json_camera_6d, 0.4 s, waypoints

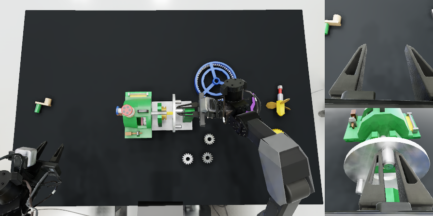R 59 9 714, -98 3 18, 0 -98 18, 14. L -336 118 654, 13 -69 72, 99 15 -3, 46. Camera 853, 0 -14 -99
{"right": {"position": [0.059, 0.009, 0.714], "rotation": [-0.186, -0.178, -0.966, 0.002, -0.984, 0.181], "gripper": 0.014}, "left": {"position": [-0.336, 0.118, 0.654], "rotation": [0.087, -0.713, -0.696, 0.988, 0.150, -0.030], "gripper": 0.046}}

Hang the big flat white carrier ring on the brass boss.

{"right": {"position": [0.045, 0.010, 0.706], "rotation": [-0.165, -0.154, -0.974, -0.011, -0.987, 0.158], "gripper": 0.000}, "left": {"position": [-0.335, 0.117, 0.654], "rotation": [0.086, -0.712, -0.697, 0.988, 0.153, -0.034], "gripper": 0.046}}
